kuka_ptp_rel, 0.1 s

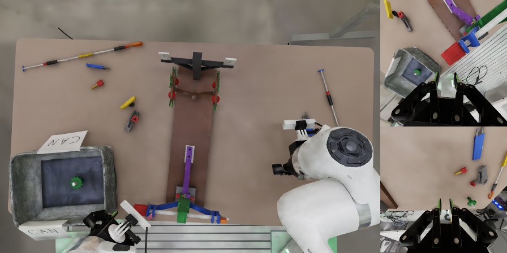R joints 5 -17 15 -143 5 111 12, 340 -282 97, -25 -7 -96, 11 -99 4, 29. L joints -30 -50 -12 -155 -9 109 14, 221 190 185, 5 -2 -100, -73 -68 -2, 47. Camera 455 -8 852, 2 2 -100, -1 -100 -2

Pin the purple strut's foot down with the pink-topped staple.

R: PTP_REL {A1 -0.75, A2 -0.45, A3 -1.21, A4 -0.68, A5 -0.71, A6 0.14, A7 -2.24}
R: GRIP(29.3)
L: PTP_REL {A1 0.48, A2 -0.43, A3 -1.65, A4 -0.47, A5 0.02, A6 0.11, A7 -2.86}
L: GRIP(46.5)
